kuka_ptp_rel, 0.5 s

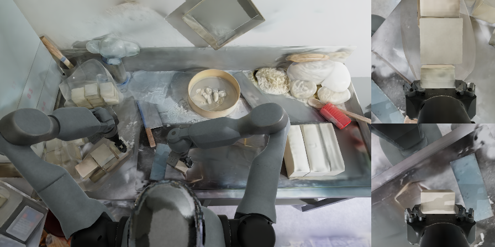R joints -149 -74 89 107 12 -23 -58, 342 -13 62, 0 1 -100, 50 87 1, 78. L joints 119 56 -40 -103 76 -34 -11, 427 296 81, 1 0 -100, 73 68 0, 81. Camera -30 -33 1236, 45 0 -89, -1 -100 0

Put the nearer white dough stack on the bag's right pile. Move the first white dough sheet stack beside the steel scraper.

R: PTP_REL {A1 -0.96, A2 -0.28, A3 -0.53, A4 -0.63, A5 -0.48, A6 0.04, A7 0.66}
R: GRIP(101.8)
L: PTP_REL {A1 0.15, A2 4.46, A3 4.59, A4 -0.04, A5 -2.57, A6 5.69, A7 -0.89}
L: GRIP(101.8)
